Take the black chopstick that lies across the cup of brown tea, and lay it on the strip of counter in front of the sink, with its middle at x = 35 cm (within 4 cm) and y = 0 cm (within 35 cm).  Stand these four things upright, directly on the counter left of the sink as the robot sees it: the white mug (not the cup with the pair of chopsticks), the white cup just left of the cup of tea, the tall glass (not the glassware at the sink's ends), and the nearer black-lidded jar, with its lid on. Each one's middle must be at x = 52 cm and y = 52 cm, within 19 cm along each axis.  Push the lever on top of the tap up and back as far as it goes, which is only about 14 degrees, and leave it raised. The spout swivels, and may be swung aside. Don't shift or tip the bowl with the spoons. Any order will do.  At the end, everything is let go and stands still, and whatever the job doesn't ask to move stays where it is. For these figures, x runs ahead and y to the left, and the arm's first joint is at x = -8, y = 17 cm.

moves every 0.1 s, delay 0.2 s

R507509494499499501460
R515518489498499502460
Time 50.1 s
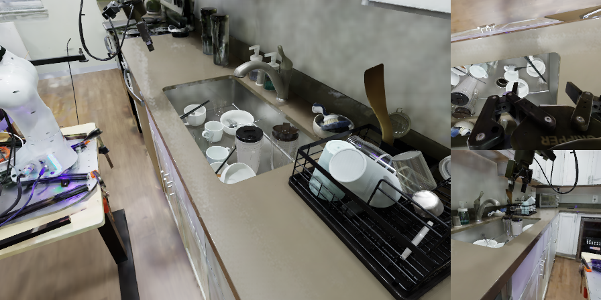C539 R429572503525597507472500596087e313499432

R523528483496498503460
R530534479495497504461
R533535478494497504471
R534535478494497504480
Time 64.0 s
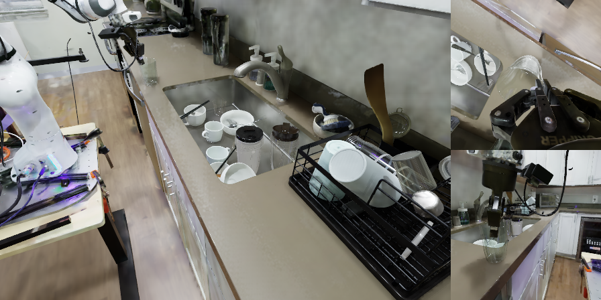C539 R402601545525597504419519556009e327497446

hold
hold
hold
hold
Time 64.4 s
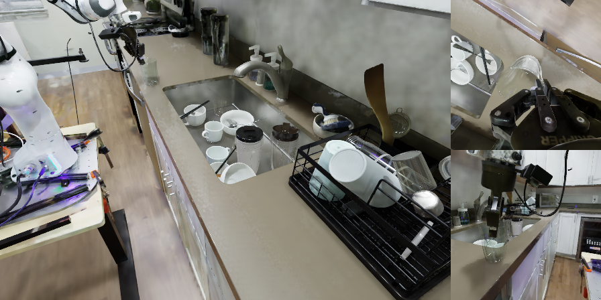C539 R402601546526596504420520557009e328497446

R500501501500500501527
R500500501500500501527
R500500500500500500527
R500500500500500500518
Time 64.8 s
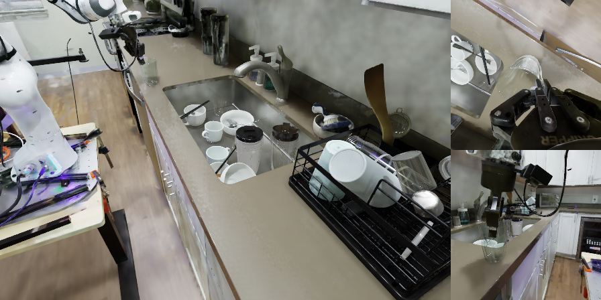C539 R402601546526596504420520557014e328497447

R497486499500500500509
R494473498
R493461493
R493453487499501502500
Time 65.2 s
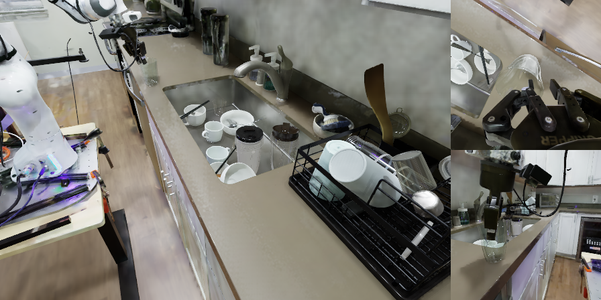C539 R402600547526596504420519556037e328497446

R504461475498501504500
R515472467497501506500
R523484463497501507500
R527492462497502508500
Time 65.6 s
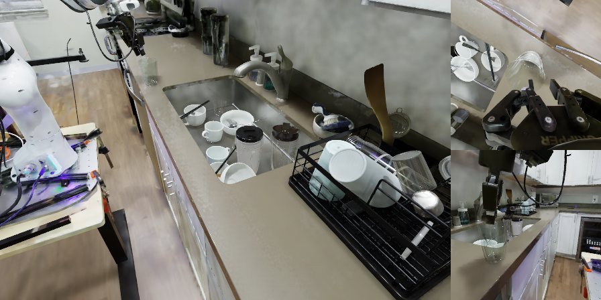C539 R403589545526596503421520558037e325497444

R528495463496502509500
R528496464496502509500
R528499466497501509500
R528503467498501509500
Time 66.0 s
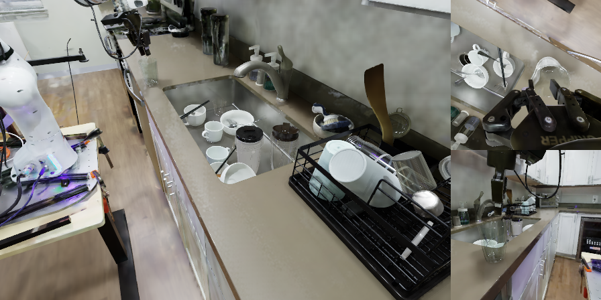C539 R413587534522598498422518560037e326497442

R527506468498501509500
R526509468498501508500
R525512469499501508500
R525513469499501507500
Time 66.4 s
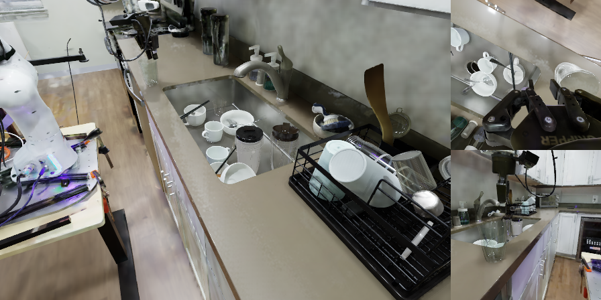C539 R423588523516599495424516562037e330496443

R525514468499501507500
R525516468499501506500
R526516469499500505500
R527518469499500504500
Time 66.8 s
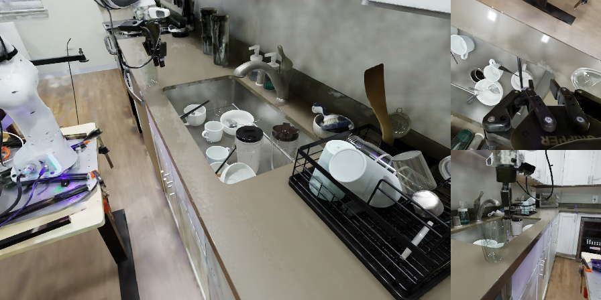C539 R432593513511599493425513565037e334496444

R528519469499500503500
R529520469499500503500
R529522469
R529522469500499502500
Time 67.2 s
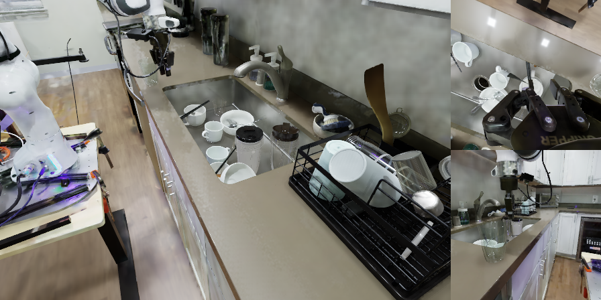C539 R439599503506599491427511567037e340497445

R528522469500500502500
R528523468
R529523468499500502500
R529523469
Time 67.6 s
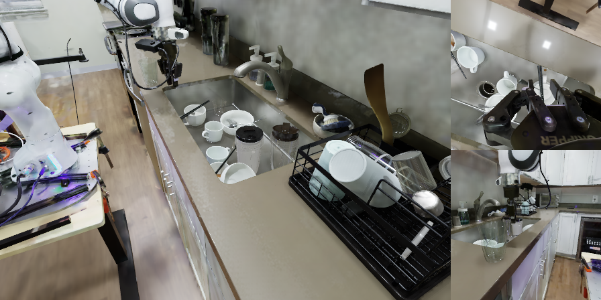C539 R447607493504599490428510569037e346498445

R529523469499500502500
R529523469
R529523469500500502500
R530523469
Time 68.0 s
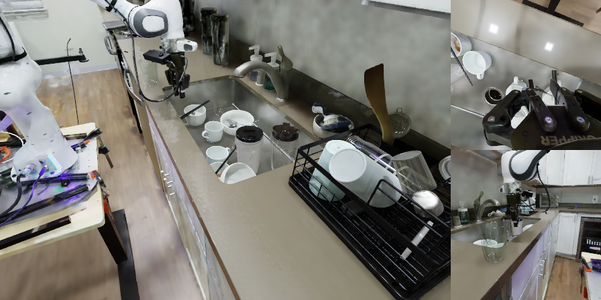C539 R453614485502599489429509570037e353499446

R530523468499500502500
R530523469
R531523469499499502500
R531523469499499502500
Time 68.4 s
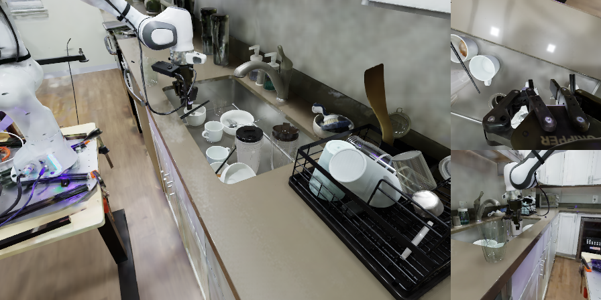C539 R462623474500599488431509572037e362502446

R531523469
R532524470499499502500
R532524470499499502500
R532523471499499502500
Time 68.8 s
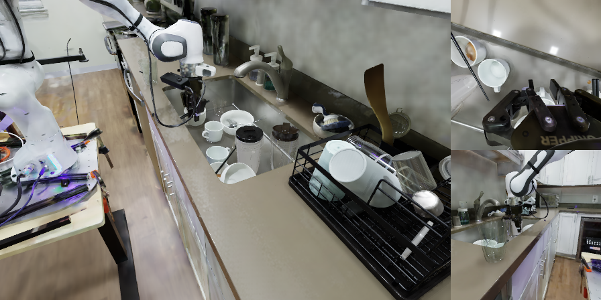C539 R470631464497599486432508573037e371506446

R525516479
R523514483499498502500
R521511485498498502500
R519509486498498502500
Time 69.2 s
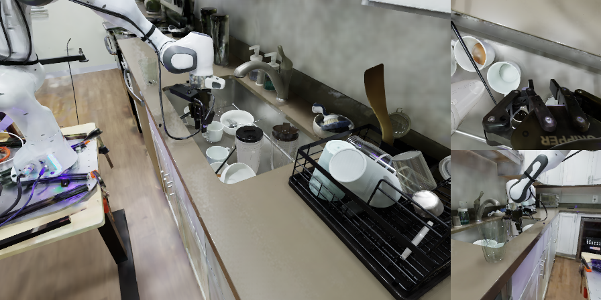C539 R477638456495599485433508574037e380511445

R516508486498498502500
R511504489499498502500
R509502491498497503500
R508501493498497504500
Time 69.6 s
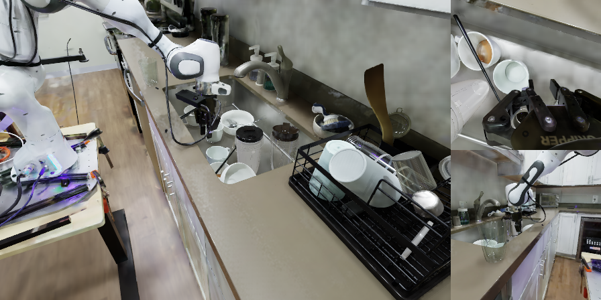C539 R482643453495598483433509573037e385515446

R508500494497497504500
R508501494497497504500
R508502494497496504500
R508502495497496504500
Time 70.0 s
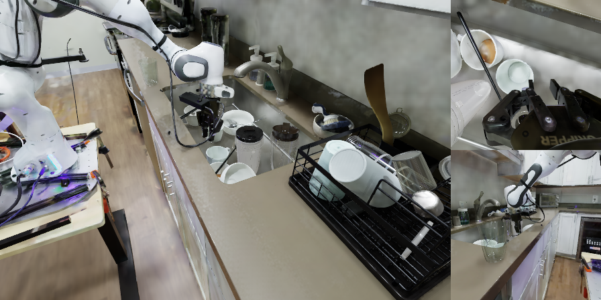C539 R484645452493598480432510573037e388518446

R507500496497497503500
R505498497498497502500
R503496497
R501494497
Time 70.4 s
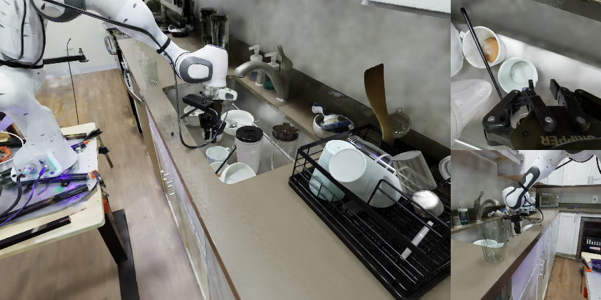C539 R486647451491597477430510571037e390521447

R500493497
R500493497
R500494497
R499496498
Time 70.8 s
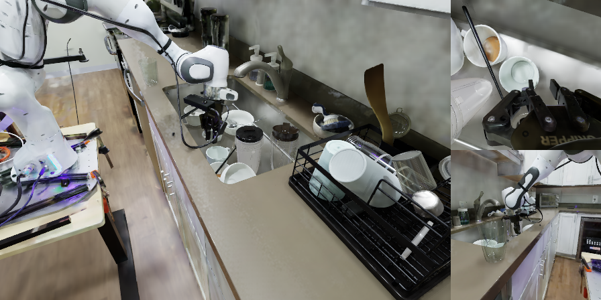C539 R486647451491597477430510570037e391521447

R498497499
R498498500
R498499501
R498499501
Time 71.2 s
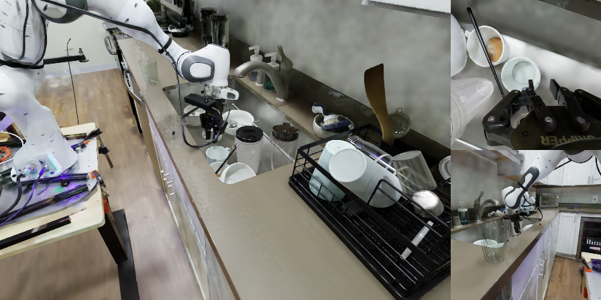C539 R486646450491597476429510569037e391521447

R498499501
R498499500
R498499500
R498499500
R498499500
R498499500
hold
hold
R498501501
R498501501
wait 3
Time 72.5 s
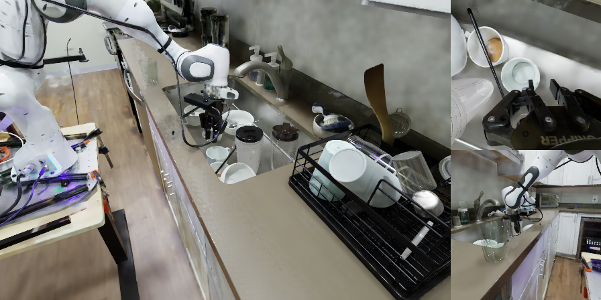C539 R486646450490597476429510569037e391521447

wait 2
R500504500
R500508500
R499519498
R499528496
R500533495
R502535494
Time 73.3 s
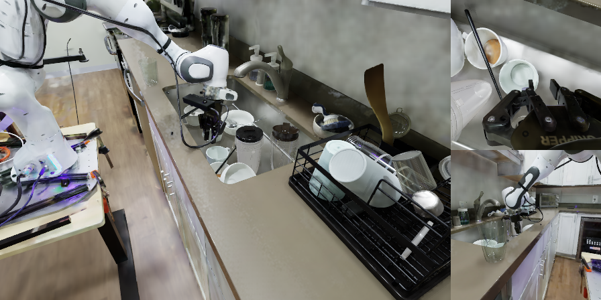C539 R485647450490597476428510569037e391521447

R504531495
R505526496
R507518497500501499463
R507512498500501499463
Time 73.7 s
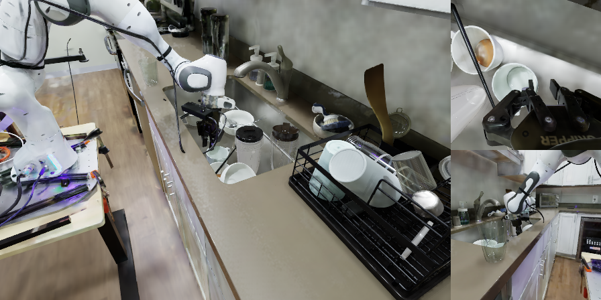C539 R483655448489597477428509569037e393523447

R508508498500501499465
R508507499500501498475
R508508499500501498484
R507508499500501499493
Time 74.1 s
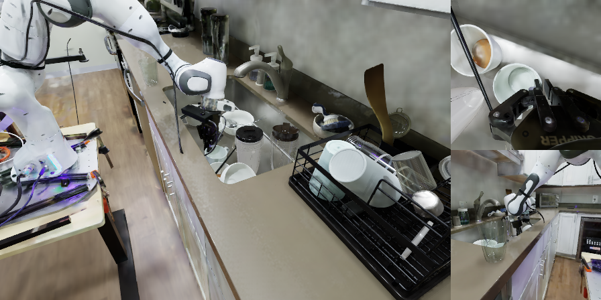C539 R482657448489597477428509569011e394524447

R506505499500501499493
R505503500500501499493
R503495500
R500487501
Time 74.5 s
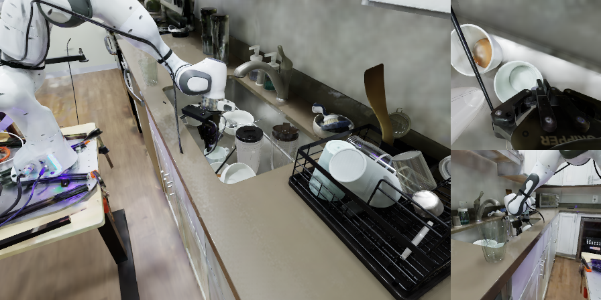C539 R483657448489597477429509570007e394524447

R497475502
R494464504
R491454504
R486450505
R485460504
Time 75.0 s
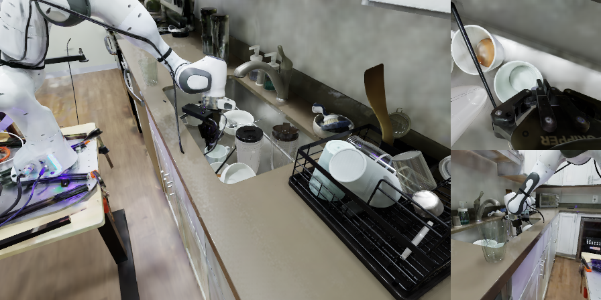C539 R484654448490597477429510570007e392523447

R485472503
R486483502
R488489502
R491491502
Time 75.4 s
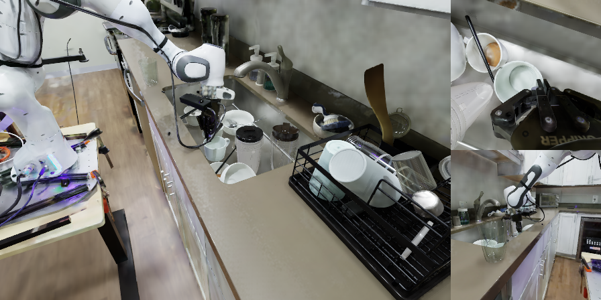C539 R483645449491597477429510570007e388518446

R495493502
R498495501
R500498500
hold
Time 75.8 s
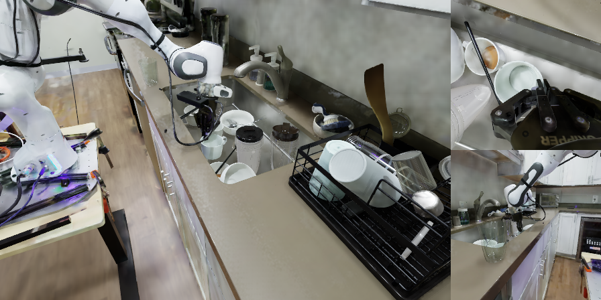C539 R480643449490597477429510570007e386516446

hold
R502501500
R502501500
R502501500
R502501500
R502501500
R502501500
R502501500
R495493507500499499493
R488485515501497498493
R475472526501495496493
R464460534501494494493
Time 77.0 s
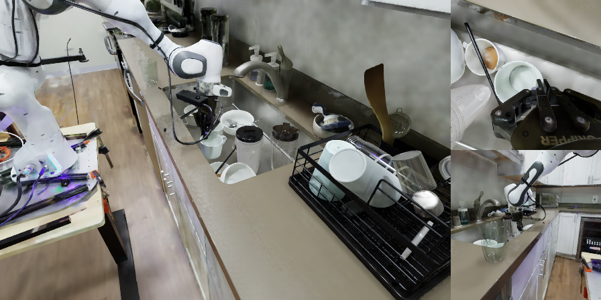C539 R480642450490597477429509570007e385515446

R461458536500494494493
R462460536500495494493
R466467532500495495493
R469473531499496496493
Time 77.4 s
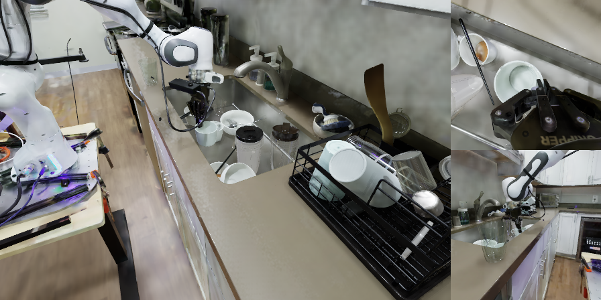C539 R473633461494597478426510566007e377510447

R472477531499497497493
R474479532499497497493
R475479535499497498493
R476480536499498498493
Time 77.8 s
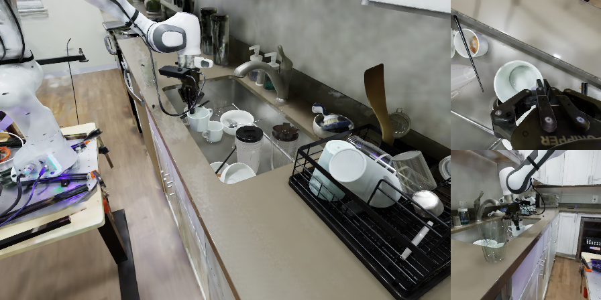C539 R465625472498598479423512563007e367504448

R477480537
R478481538499498499493
R480481539
R482481539500498499493
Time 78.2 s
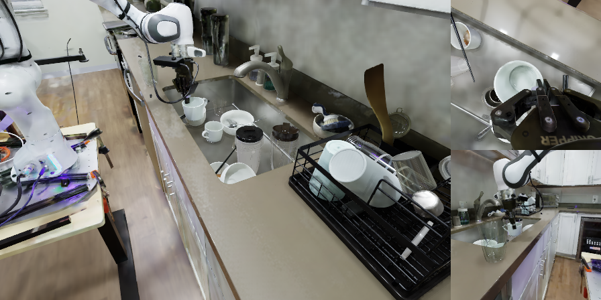C539 R459620484500598478422514561007e363503449

R484481541
R485481542
R486481542500499499493
R486482543
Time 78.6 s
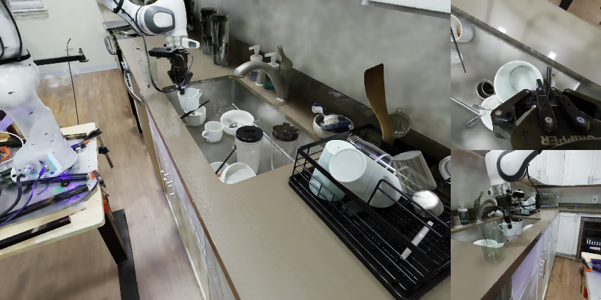C539 R453615497501598478420514559007e360502451

R486482544499499500493
R486484544
R487486545499499500493
R488488546
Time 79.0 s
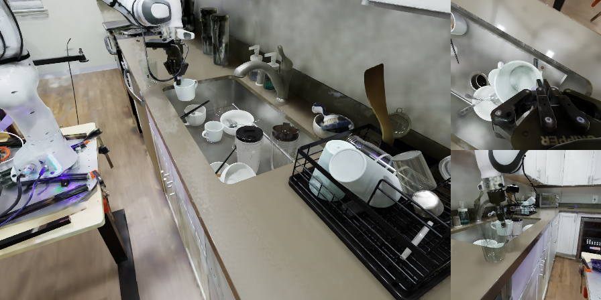C539 R448610509502598478419514557007e358502453

R489490546
R488492547
R488493548500500500493
R487493548
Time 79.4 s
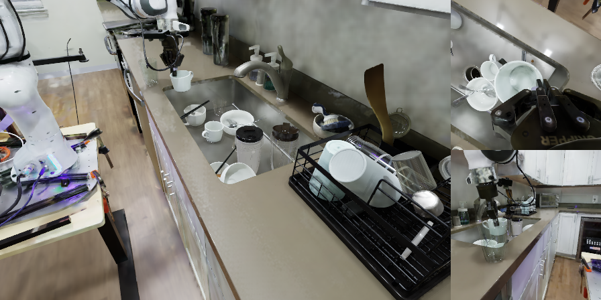C539 R442605522503598478418515556007e358503456

R486494548
R485495548
R486495547
R485497547
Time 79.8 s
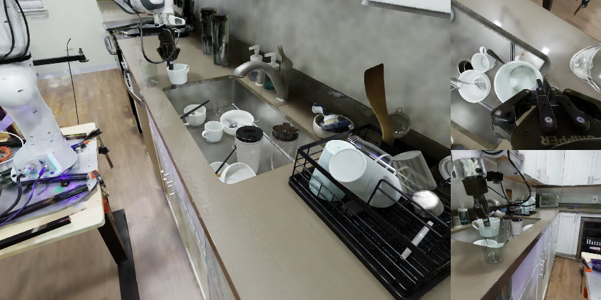C539 R436603535503598479418515555007e360504460

R485498547
R484499547
R484501547
R483503547
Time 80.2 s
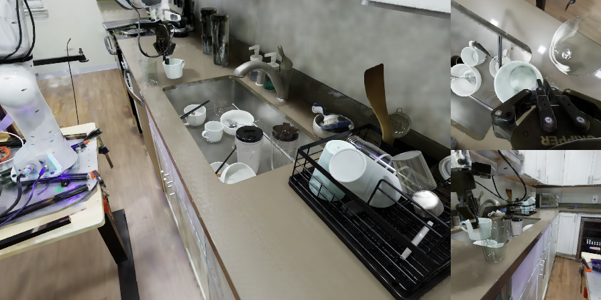C539 R429601548502598479418514555007e362507465

R484504546
R484504545
R484505545
R485505545498501498493
